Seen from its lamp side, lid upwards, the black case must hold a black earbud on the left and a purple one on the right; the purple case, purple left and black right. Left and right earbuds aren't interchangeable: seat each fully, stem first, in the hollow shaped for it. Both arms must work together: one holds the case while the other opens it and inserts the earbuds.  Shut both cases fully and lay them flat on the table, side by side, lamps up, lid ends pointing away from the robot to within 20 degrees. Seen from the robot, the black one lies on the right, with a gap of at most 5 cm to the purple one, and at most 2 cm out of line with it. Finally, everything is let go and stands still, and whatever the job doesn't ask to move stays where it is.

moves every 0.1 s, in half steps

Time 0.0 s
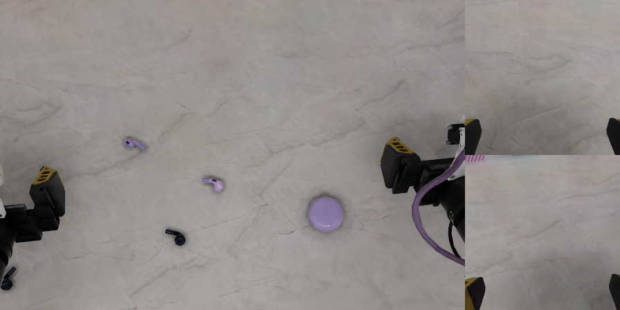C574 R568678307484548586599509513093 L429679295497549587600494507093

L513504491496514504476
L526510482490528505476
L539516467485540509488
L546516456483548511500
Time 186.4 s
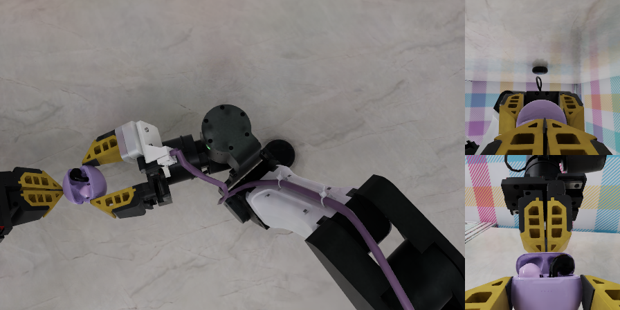C574 R456666289404496474474499596049 L447664289578558525470499595000

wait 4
L502496498
L504492498
L504488500
L506484500
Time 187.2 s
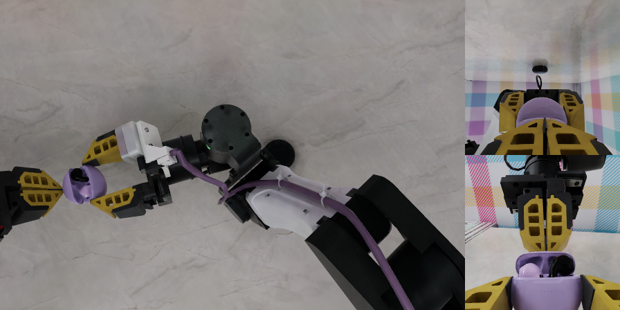C574 R456666289404496474474499596049 L447664289578558525470499595000

L506488500
L504492500
hold
L496502500
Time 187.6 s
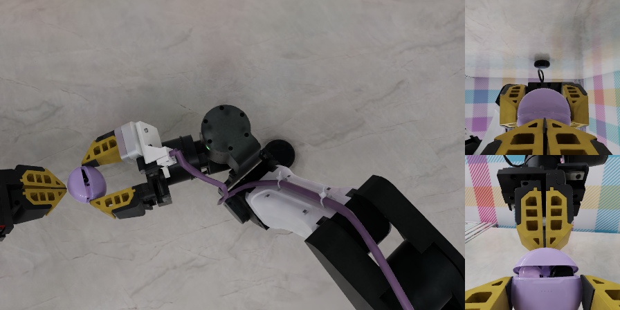C574 R456666289404496474474499596049 L449661289579556524472499596000

L492504501
L492504501
L492504501
L492504501
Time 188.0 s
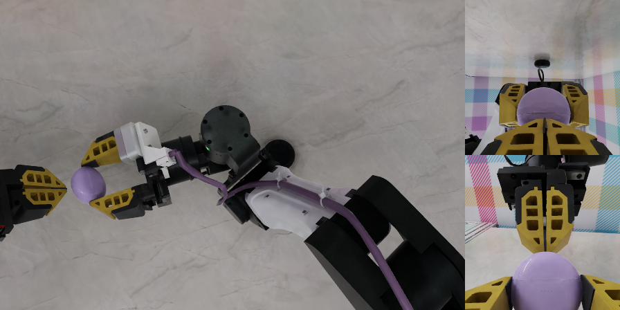C574 R456666289404496473473499596049 L449661289579556524471499596000

L492506501
L494506502
L494504500
L496504500
L496504500
L496504502
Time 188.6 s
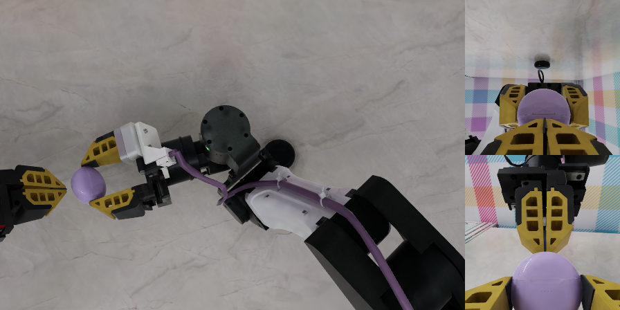C574 R456666289404496473473499596049 L449662289579557524471499596000

L498502500
L498502500
hold
R503506510495514492490 L492500495500502500500
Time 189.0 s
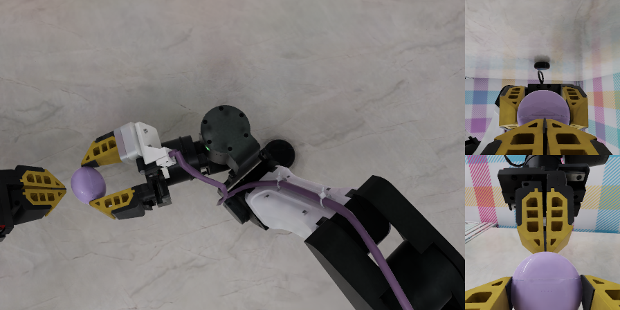C574 R456666289404496474474499596049 L449662289579557524471500596000

R506514519489528485490 L485500491
R512520525484540479490 L467496489
R518512528484546475490 L453496488
R522500526486548475490 L465498489
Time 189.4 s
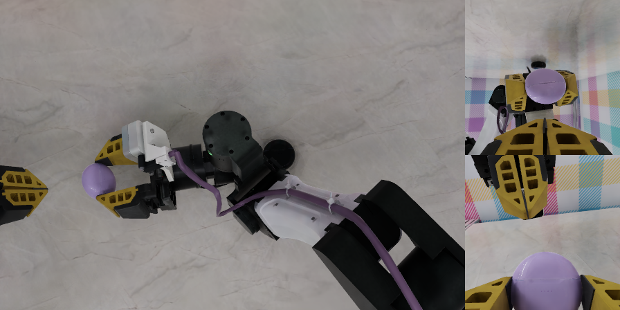C574 R458672292401505490491511599049 L442659289577557527469498595000

R528496522488548473490 L485508489
R537502519486548473490 L505518486496506496500
R543510518486548471490 L507520491496506496500
R551516516484548471490 L509520493496506496500
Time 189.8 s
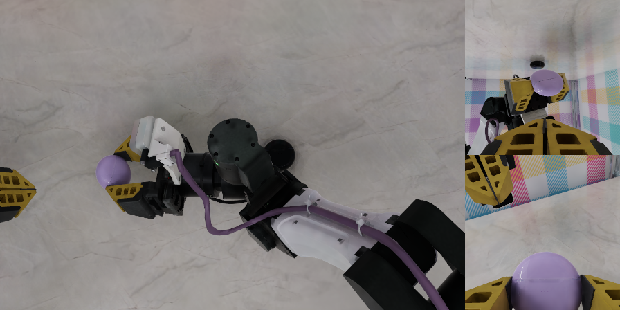C574 R463673294403519512516518597049 L441658288577558527469497595000

R555518515484548471490 L509520493496506496500
R561518515482546470490 L507516493494504496500
R563518515482548470490 L504510494
R567518514480548472490 L504504494
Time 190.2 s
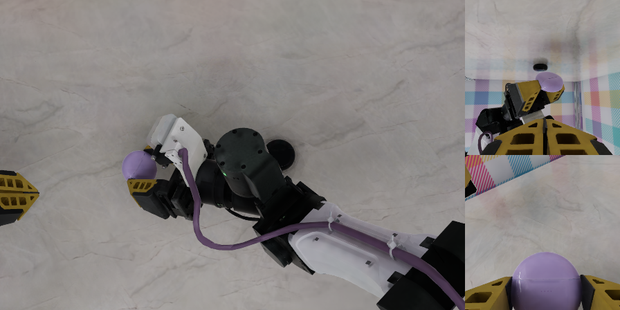C574 R471676297412535531540521589049 L441661288578558525471499596000

R569522512480548472490 L504500496
R573524510480548472490 L504500498
R575526510480548470490
R576526508480550470490
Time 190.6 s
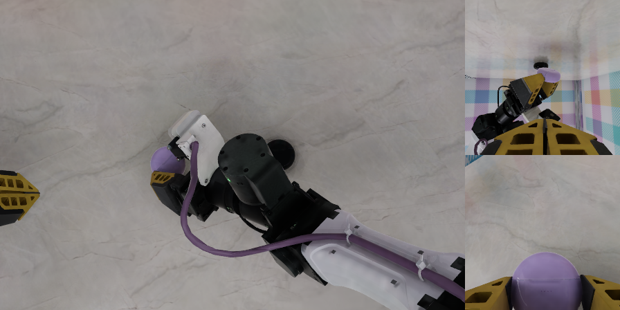C574 R480680300427551545561521576049 L441660288579557524471499596000

R576524506480550470490
R576526502480550472490
R576526502480550472490
R572524504480550472490
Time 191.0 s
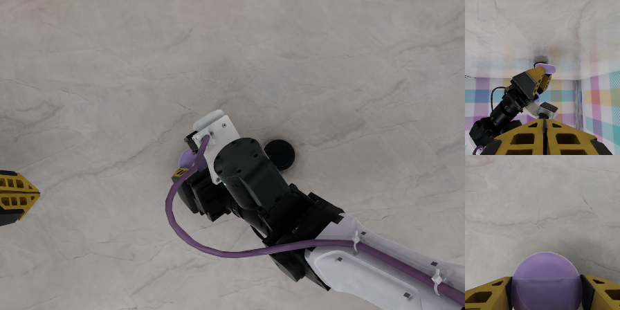C574 R488684301444564553577518561049 L441660288579557524471499596000

R568518504482552472490
R560506507486552473490
R553502508486552473490
R548508508486552473490
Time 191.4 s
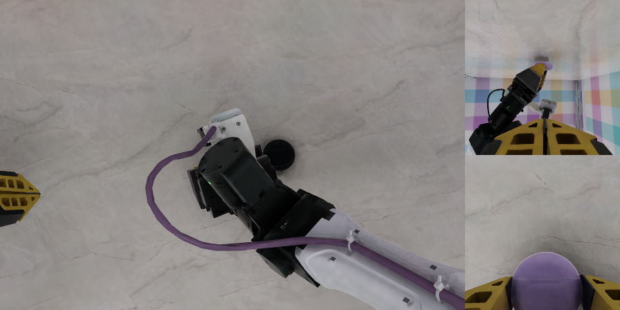C574 R496687302469576557592510538049 L441661288579557524471499596000

R544518506484552471490
R530532502484546473490
R522538498484538475490
R518534495488530479490
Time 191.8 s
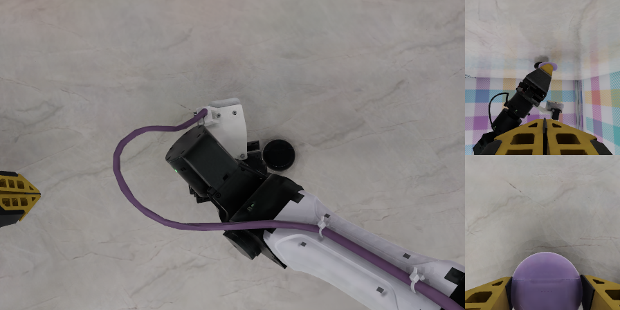C574 R496688305486581557598503519049 L441661288579557524471499596000

R518524495491522483490
R519524494495516486490
R519528494497512488490
R517532491497508488490
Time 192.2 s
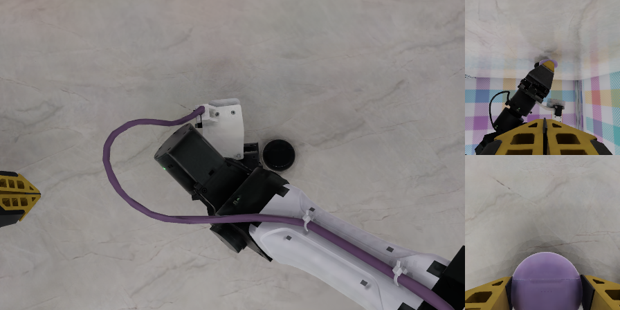C574 R497690305492582556599501513049 L441661288579557524471499596000

R513530493497506490490
R510522495499506492490
R510516497501504492490
R510512497500504494490
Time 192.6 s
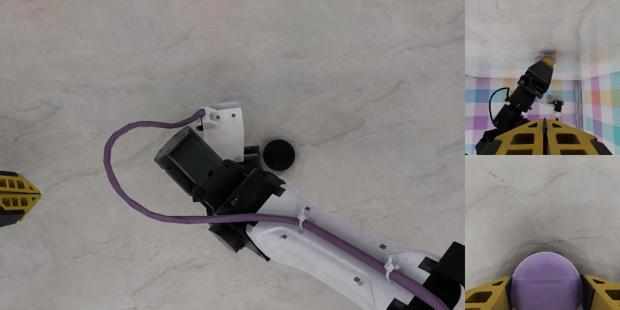C574 R497692304493583555599500513049 L441661288579557524471500596000

R508512497500504494490
R508512497500504494490
R508512497500504494490
R508512497500504494490
R506508497
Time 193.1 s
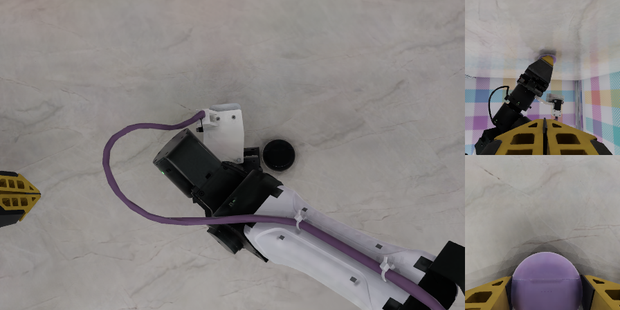C574 R498693304495583556599498511049 L441661288579557524471500596000

R506504497
R504502498
R504502498
hold
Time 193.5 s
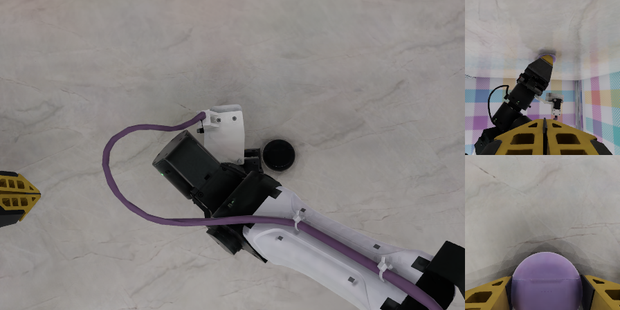C574 R498693304497583556599497511049 L441661288579557524471500596000

hold
hold
R500500498498500500519 L500500500502500500540
R500500498498500500519 L500500500502500500540
R500502498498500500517 L500500500502500500533
